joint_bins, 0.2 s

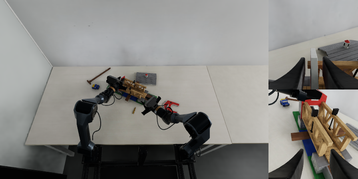R joints 37 95 -27 -6 -42 -4, 320 -52 138, 73 58 -36, 66 -74 14, 38. L joints -16 115 -56 19 -40 -14, 499 116 146, 86 -44 -25, -45 -89 1, 25. Camera -170 17 1070, 53 0 -85, -1 -100 -1

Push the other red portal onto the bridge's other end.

125 124 125 125 136 125 201 128 125 130 127 129 130 67
